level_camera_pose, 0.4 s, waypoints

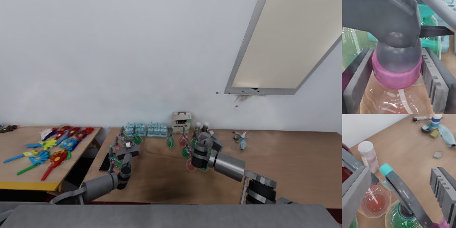R 321 642 464, 59 57 58, 71 -1 -71, 41. L -326 754 502, -25 37 89, 96 0 27, 31. Base. Camera 895, 0 66 75, 100 0 0
R580660366559557558571499429041 L418689376475537589596500527031 B500500500

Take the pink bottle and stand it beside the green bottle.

R580660366558557558571499429040 L418689376475537589596500527000
